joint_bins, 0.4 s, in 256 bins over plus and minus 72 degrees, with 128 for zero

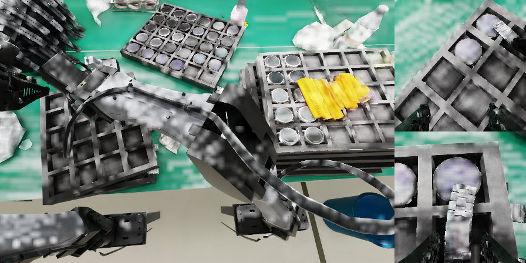R joints 58 130 111 -41 28 39, 363 190 103, 63 12 -77, 17 -98 -1, 35. L joints 37 93 84 -66 39 67, 334 349 196, 53 -40 -75, -59 -81 1, 48. Camera 51 -2 547, 38 -6 -92, -7 -100 3

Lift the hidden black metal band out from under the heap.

127 110 108 126 134 137 98 128 128 128 128 128 128 129
